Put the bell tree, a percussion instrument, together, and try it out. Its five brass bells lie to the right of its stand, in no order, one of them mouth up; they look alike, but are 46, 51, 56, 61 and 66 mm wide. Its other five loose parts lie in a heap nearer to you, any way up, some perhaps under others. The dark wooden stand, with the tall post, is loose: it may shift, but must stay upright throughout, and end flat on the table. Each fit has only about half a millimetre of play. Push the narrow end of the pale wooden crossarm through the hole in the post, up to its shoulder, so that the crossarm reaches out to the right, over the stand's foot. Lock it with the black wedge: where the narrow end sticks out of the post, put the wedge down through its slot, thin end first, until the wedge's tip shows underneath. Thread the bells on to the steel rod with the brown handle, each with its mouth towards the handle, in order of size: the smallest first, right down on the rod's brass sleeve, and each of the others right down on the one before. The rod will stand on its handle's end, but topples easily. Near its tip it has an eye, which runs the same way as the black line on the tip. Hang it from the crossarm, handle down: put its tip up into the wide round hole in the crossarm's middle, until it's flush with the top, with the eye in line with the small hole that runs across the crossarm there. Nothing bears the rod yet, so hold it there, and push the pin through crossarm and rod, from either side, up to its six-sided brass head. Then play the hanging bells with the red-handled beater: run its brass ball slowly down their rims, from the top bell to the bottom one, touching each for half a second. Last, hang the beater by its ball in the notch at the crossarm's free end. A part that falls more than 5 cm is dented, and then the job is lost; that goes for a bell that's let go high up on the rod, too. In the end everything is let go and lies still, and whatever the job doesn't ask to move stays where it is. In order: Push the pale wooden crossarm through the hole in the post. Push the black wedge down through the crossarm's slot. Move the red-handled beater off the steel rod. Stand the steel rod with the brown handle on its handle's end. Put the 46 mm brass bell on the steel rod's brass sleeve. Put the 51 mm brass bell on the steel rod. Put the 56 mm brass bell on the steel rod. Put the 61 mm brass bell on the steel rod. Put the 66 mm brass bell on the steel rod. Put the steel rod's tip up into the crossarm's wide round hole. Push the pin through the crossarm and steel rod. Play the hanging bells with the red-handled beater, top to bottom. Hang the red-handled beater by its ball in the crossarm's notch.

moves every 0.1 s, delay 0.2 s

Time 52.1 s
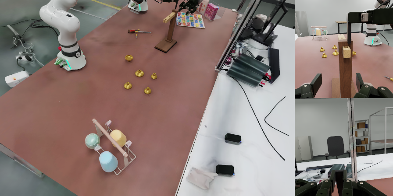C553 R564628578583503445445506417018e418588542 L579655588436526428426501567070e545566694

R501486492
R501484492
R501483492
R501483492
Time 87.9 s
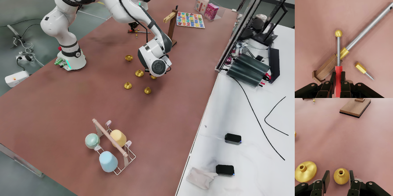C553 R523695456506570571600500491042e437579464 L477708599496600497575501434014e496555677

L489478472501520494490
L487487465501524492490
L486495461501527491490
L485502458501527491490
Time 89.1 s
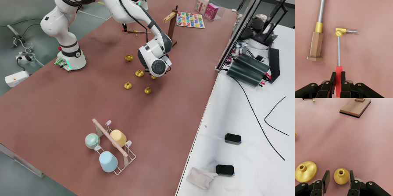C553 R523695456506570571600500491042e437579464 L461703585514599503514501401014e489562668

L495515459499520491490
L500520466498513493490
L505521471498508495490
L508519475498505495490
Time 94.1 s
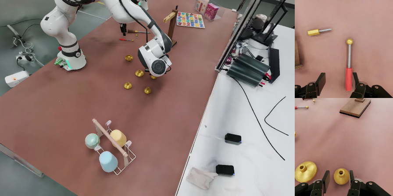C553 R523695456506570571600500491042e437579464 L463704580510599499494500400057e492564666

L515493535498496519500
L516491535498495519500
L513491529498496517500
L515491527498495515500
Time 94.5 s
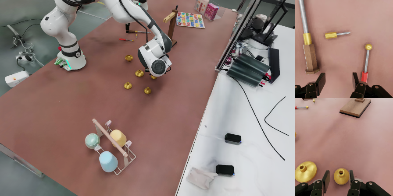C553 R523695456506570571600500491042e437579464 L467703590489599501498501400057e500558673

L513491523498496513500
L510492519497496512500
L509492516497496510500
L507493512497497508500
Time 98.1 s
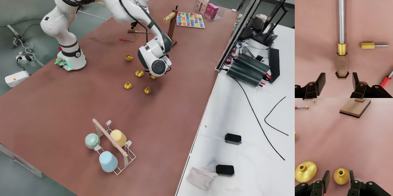C553 R523695456506570571600500491042e437579464 L474705606460592498507501400057e512555681

L498514493
L498513492
L498513492
L498514492
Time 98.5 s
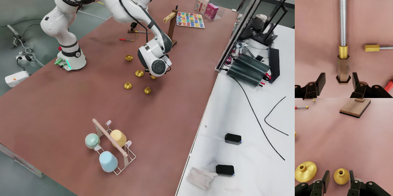C553 R523695456506570571600500491042e437579464 L473708607460592498507501400057e513557678

L497515492
L497516492
L497516491
L497516491
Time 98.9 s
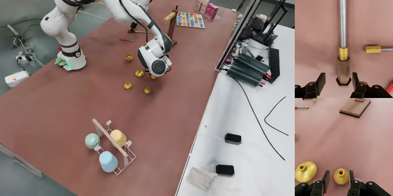C553 R523695456506570571600500491042e437579464 L473710607460592498507501400057e514558677

L497514491
L497512491
L498510492
L498509492
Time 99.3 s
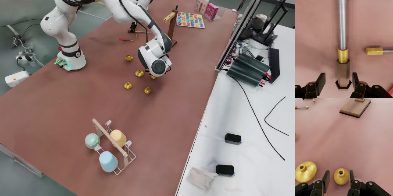C553 R523695456506570571600500491042e437579464 L472712607460592498507501400057e515559675

L499509492500501499460
L499508492500501498460
L498508493500500499460
L498506495500500500462
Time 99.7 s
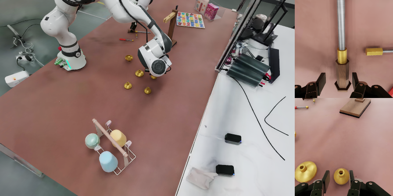C553 R523695456506570571600500491042e437579464 L472713606461592498506501400038e515560674

L498504498500500500475
L498504499500500500475
L498504499500500500475
L498504500
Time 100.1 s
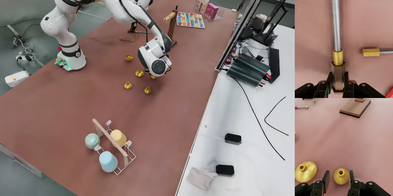C553 R523695456506570571600500491042e437579464 L472713605461592498506501400025e515561673

L498504500
L499504500
L499504500
L499504500
L499504500
L499504500
L499504500
L499504500
L499504500
L499504500
L499504500
L499504500
L499504500
L499504500
L499504500
L499504500
R500513507 L499499500
R501527514 L499495500
R501529515 L499494500
R503531516 L499479500
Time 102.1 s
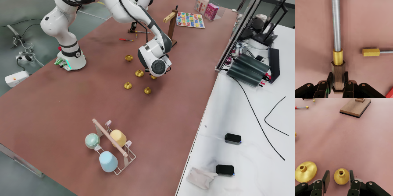C553 R523696457506571571600501491042e438579465 L472713605461592498506501400025e515561673

R506530515 L499464500
R507525511 L499458501
R508520509502501497500 L504448502500501498490
R508516507502501497500 L508442503500501496490
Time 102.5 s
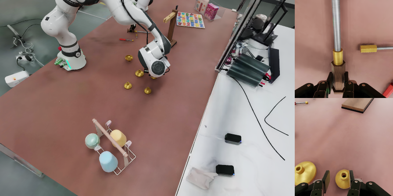C553 R522704461504572570600502493042e439581466 L470710603460592498505500400025e514559676

R508512506502501497500 L508446504501501496490
R508509505502501497500 L513459494501504489490
R508508504502501497500 L518473484501507483490
R508507504502501497500 L521486473502511479490
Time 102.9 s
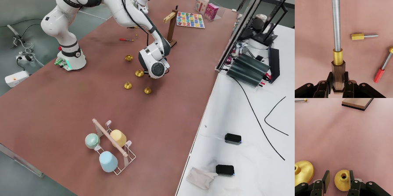C553 R522707462503572570600502493042e440582466 L472697601463593499503500400025e509554682

R508507504502502497500 L521492466502513478490
R508507503502502498500 L521496461502514478490
R508507503502502498500 L520499458501514479490
R506506502501501498460 L521500456500514479490
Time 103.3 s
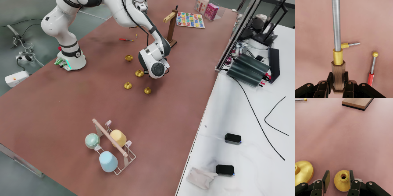C553 R522707462504571570600501493042e441582466 L479695592487599502490500400025e506554680

R505504501501501499460 L522499455499514479490
R504501500501500499460 L517497468500509485490
R503499499501500499475 L517495468499509485490
R502498498501500500480 L520493466497511483490
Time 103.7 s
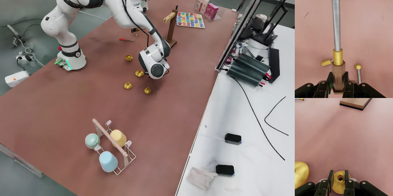C553 R523709463506571570600500492020e441583466 L484697579507600500476502403025e505559672

R502498498500500500480 L524492461494512479490
R502498498500500500480 L523491459493513478490
R502498499 L521491459491512478490
L521490460489512479490
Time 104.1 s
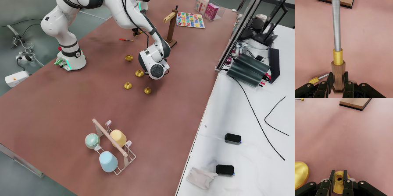C553 R524709463506571571600500492020e441583466 L489699569525597492464501407025e502564666

L521490461488511479490
L521489461487511479490
L520488461486511479490
L519488461486510480490
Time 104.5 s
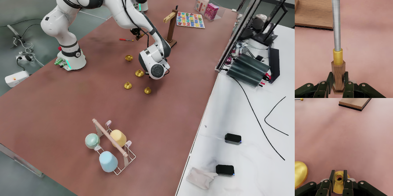C553 R524708463506571570600499492020e441583466 L495700557543587476452500412025e497568661

L518488462485510480490
L518487463485509479490
L519487464484508479490
L518486464484507478490
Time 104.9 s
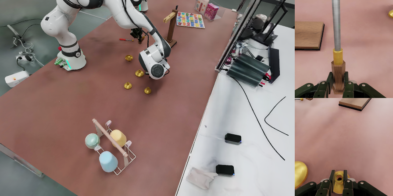C553 R524709463506571570600499492020e441583466 L499701547555572458441497419025e492573656

L518485464483506478490
L518485465483506478490
L516489468485505481490
L514494472487504484490
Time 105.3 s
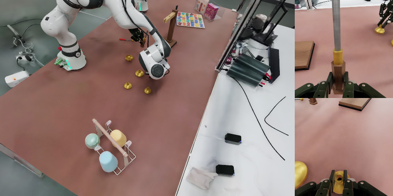C553 R524709463506571570600499492020e441583466 L504701538563551442433498426025e487579652

L511492480491502490490
L509494486494500494490
L508493490496499496490
L508492491496499497490
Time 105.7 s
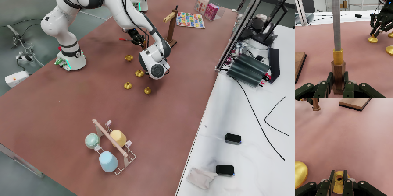C553 R524708463506570571600499492020e441583466 L505705533565538435429500429025e483586648

L508491493496499497490e507503497
L507491494496499497490e508502498
L507492495497498498490
L507493495498498499490
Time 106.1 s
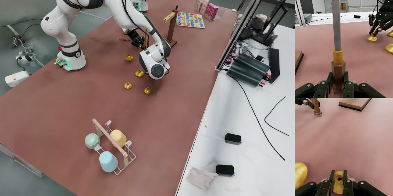C553 R524708463506570571600500492020e441583466 L505707532565536433428500430025e483589646

L507493495498497499490
L508491495498497499490
L507489496498497499490
L507489496498498500490
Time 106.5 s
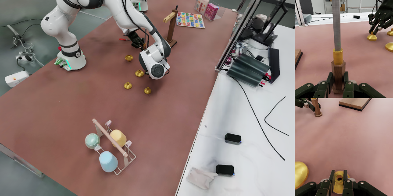C553 R524708463506571571600500492020e441583466 L505709532565535433428500430025e483591646

L507489497
L507489497
L507489497
L507489498
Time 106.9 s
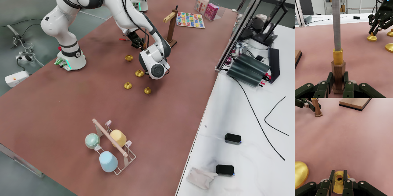C553 R524708463506571571600500492020e441583465 L505709531566535433429500430025e483592645

L505490498
L502492500
L500493501
L498495502
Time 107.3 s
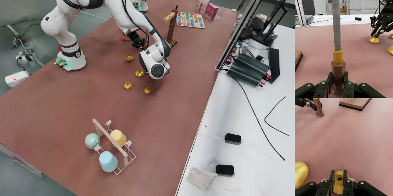C553 R524708463506571571600500492020e441583465 L508708530567534434430498429025e485591645

L498496502
L499497503
L500498503
L501499504
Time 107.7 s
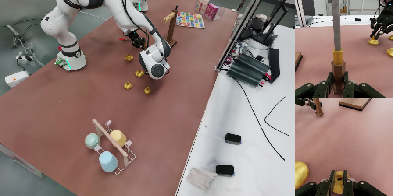C553 R524708463506571571600500492020e441583465 L507707530567534434430498429025e485591645

L501500504
L501500503
L500500502
hold
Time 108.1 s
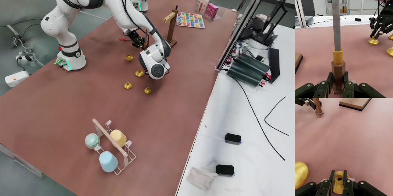C553 R524708463506571571600500492020e441583465 L507707531567534434430499429025e485591645

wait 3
R500496500 L500502500
R500491500 L500505500
R500476501 L499507500499499499490
R499462502 L499508500
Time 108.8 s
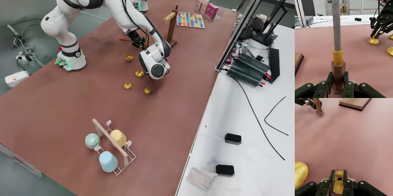C553 R524708463506571571600500492020e441583466 L507707531567534434430499429025e485590646

R498456503 L499509499
R493455515500502499490 L499511499
R487459526500504499490 L500511498e506510495
R481464537500504500490 L501511498e507510495
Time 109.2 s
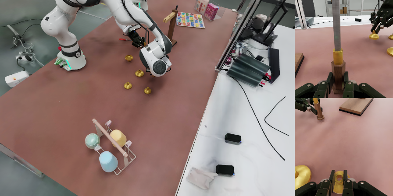C553 R526698463506570571600500492020e438579467 L507707531567533434430500429025e485591646

R480475535499504500490 L501510497
R481477538499504499490 L501510497
R481477539498505498490 L502509496
R481475542498507498490 L501509496
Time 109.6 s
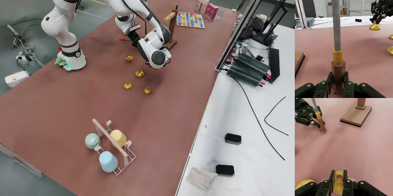C553 R522689470506570571599501490020e432571470 L507707532568533434430500429025e485591645

R484478535499506498490 L501508496
R483475537499507498490 L501507496
R483474538500508497490 L500504495e509506496
R483472542500508497490 L499502496e509504497
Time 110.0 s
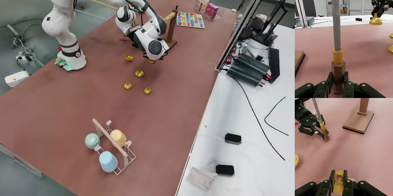C553 R519683480507571570599502488020e425564474 L507709532567533434430500429025e487592645

R485476536500508497490 L499501497
R485475538500508497490
R485474539500508497490
R484472542500509497490
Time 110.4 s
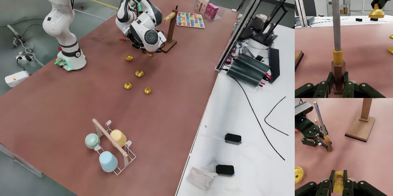C553 R515676489510571569599502484020e416558478 L507709531568533434431499428025e489593644

R486477535500508497490 L498501501
R484475536501508497490 L498501501
R483474537501508497490 L498501501e507500500
R483472540501509497490 L499501501e508500499
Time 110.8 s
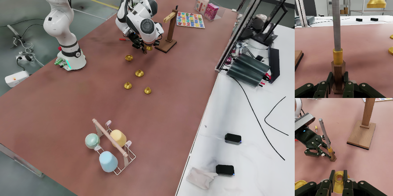C553 R512669499512572568598502481020e408554481 L507709531568533434431499428025e489593644

R485477534501508496490
R485476535501508496490 L501501502
R484477533501508497490 L501501502
R485478531501508497490 L501501502
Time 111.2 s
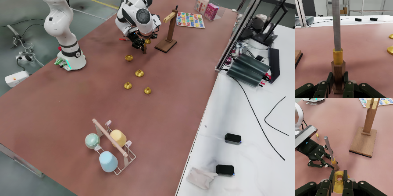C553 R509663509515572568597502477020e399551483 L507709530567533434430499428025e490594644

R486479529500508497490 L501501502
R488482524501507497490 L501501502
R489485520501506497490 L501501502e508500500
R491488517501506497490 L501501502e509500500
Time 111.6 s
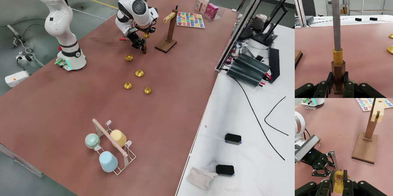C553 R506657517518572567596501473020e392549484 L507709530567533434430499429025e491594643

R492491514501506497490 L502501502
R493492513501506497490 L502501502
R493492513501505497490 L501501502
R493492513501505497490 L501501502
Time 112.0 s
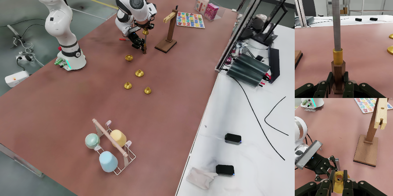C553 R505654520519572566596501471020e388548485 L507709530567533434430499428025e492594643

R494491513501505497490 L501501502
R494493511501505497490 L501501502
R495494508502505497490 L501501502
R495496506502504497490 L501501502e506500500
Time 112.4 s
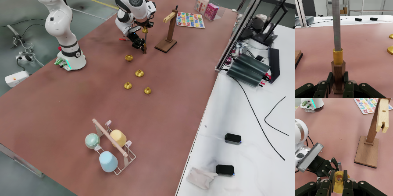C553 R504653522519573566596501471020e386548485 L507709530567533434430499429025e493594643

R496497504502504497490 L501501502e506500500
R496497504501504497490 L501501502
R497497504501504497490
R496497504501503497490
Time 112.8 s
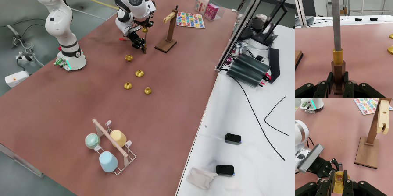C553 R504652523520572566595501470020e385548485 L507709531567533434430499428025e494594643

R496497504
R497498502
hold
hold
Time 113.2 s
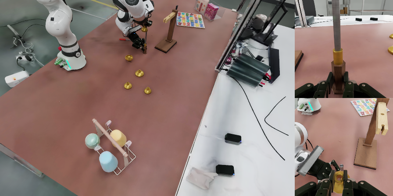C553 R503651524524571566594500466020e383548485 L507709531567533434430499428025e494594643

R503501499
R503502500
R503502500
R503502499
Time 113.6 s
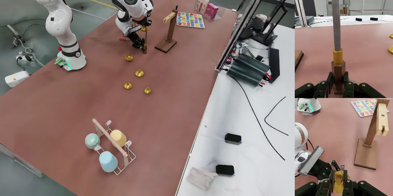C553 R502651524524571566594499467020e382548485 L507709531567533434430499428025e494594643

R503502499
R503502499
R503502499
R507501509
R510501518499499500490
R510501518
R512502522
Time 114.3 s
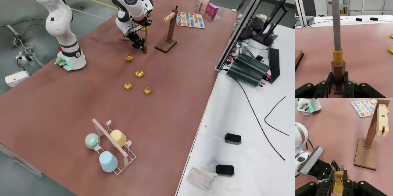C553 R503651525524571566594498467020e382548485 L507709531567533434430499428025e494594643

R513502522
R513502518
R512503515
R511505513
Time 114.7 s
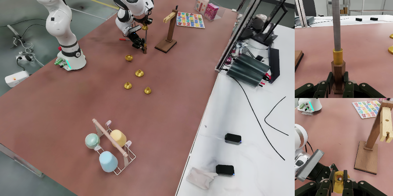C553 R504652530524571566595497469020e384548486 L507709531567533434430499428025e494594643

R509506510
R508508508
R507506507
R507506505
